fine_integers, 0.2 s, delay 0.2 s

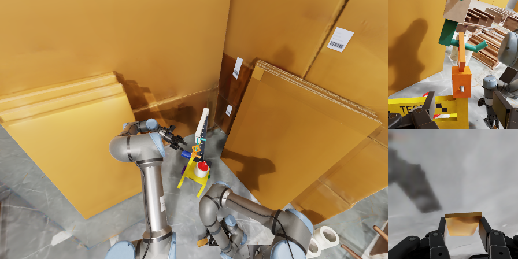R 192 -69 67, -26 52 -82, -96 -24 15, 40. L 672 105 625, -36 -85 -37, -92 27 28, 68. Camera -73 52 1576, 70 -1 -72, 0 -100 2
19183,-6877,6669,-21498,17528,8051,3996,67217,10486,62469,13446,-14758,5603,6778

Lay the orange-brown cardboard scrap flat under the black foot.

31995,-8317,6410,-14835,21177,5631,0,67203,10490,62466,13445,-14756,5598,6819
